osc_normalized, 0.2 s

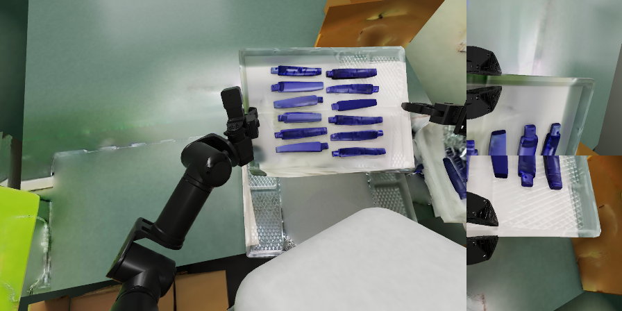R 508 -576 122, 69 13 -71, -8 -97 -24, 12. L 584 -54 126, 74 -27 -61, -13 -96 26, 13. Camera 162 71 859, 35 -7 -93, -19 -98 0

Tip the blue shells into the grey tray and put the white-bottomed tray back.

[0.021, -0.006, 0.058, -0.013, -0.090, 0.002, 1.00, 0.016, -0.006, 0.055, -0.021, -0.102, 0.007, 1.00]
